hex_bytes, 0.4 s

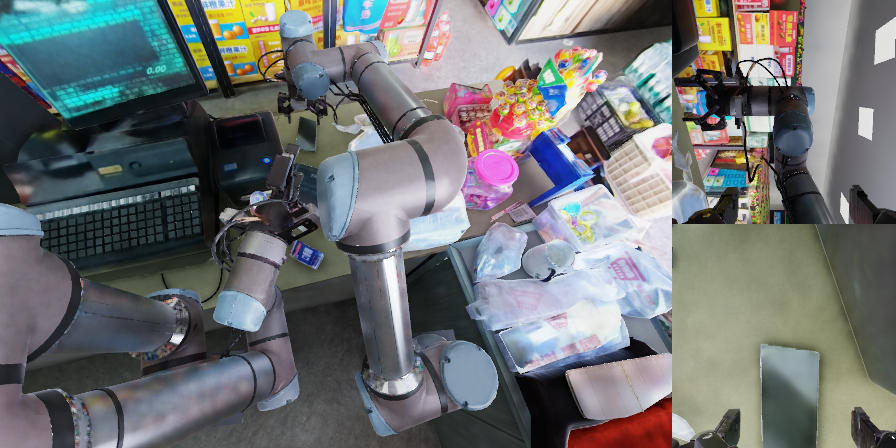R -77 729 659, 0 100 0, -100 0 4, 87. L -60 472 332, 25 0 97, 0 -100 0, 87. Camera 812, 3 92 38, 100 -4 0

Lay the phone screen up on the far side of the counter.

done
